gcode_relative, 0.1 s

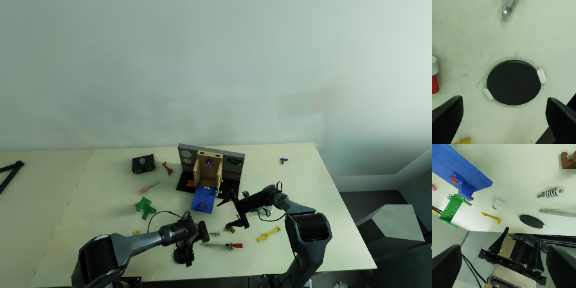R 255 -98 121, -12 83 -54, -82 -39 -42, 82. L 145 80 64, -3 19 -98, -96 -28 -3, 83. Camera -54 -41 936, 66 -3 -75, -3 -100 1

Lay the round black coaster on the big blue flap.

T1 G91 G1 X0.0 Y0.0 Z0.0 A0.0 B0.0 C0.0 S83.6
T2 G91 G1 X-2.4 Y0.4 Z-0.3 A0.6 B0.5 C-1.6 S83.1
